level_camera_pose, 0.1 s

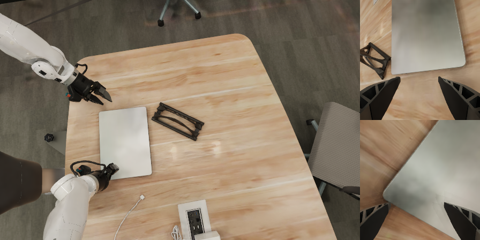R -285 941 -17, 16 97 20, 68 -26 69, 82. L -320 889 304, 56 75 -34, -81 59 -2, 58. Camera 971, 1 97 24, 100 -1 0
R429735246516597520568474569082 L420722326556575466419559498058

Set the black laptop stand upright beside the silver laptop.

R430736245517597517569476568082 L418722325555577467418556495058
